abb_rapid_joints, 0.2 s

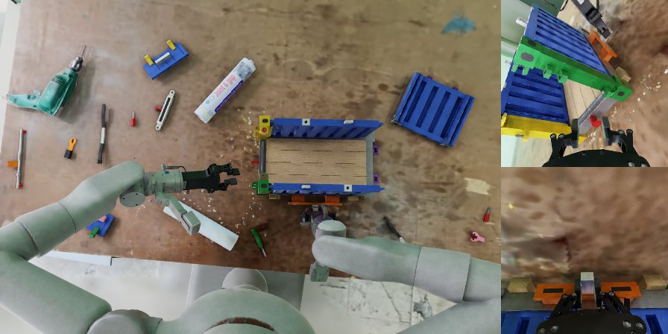R joints 106 47 -127 -133 -28 -6 63, 299 -142 51, 26 1 -97, -15 99 -3, 16. L joints -89 70 128 -109 -2 -32 4, 352 95 106, 26 -91 -33, -60 11 -79, 31. Camera 265 32 1150, 12 2 -99, 16 -99 0
T_ROB_R: MoveAbsJ [106.4,47.0,-126.9,-133.2,-28.4,-6.0,63.0], vmax, fine, tool0;
T_ROB_R: g_MoveTo 16.1;
T_ROB_L: MoveAbsJ [-88.6,69.5,128.2,-108.8,-1.9,-31.9,4.4], vmax, fine, tool0;
T_ROB_L: g_MoveTo 30.7;

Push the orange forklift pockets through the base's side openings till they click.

T_ROB_R: MoveAbsJ [106.5,47.1,-126.9,-133.8,-28.1,-5.9,63.3], vmax, fine, tool0;
T_ROB_R: g_MoveTo 0.0;
T_ROB_L: g_MoveTo 31.6;
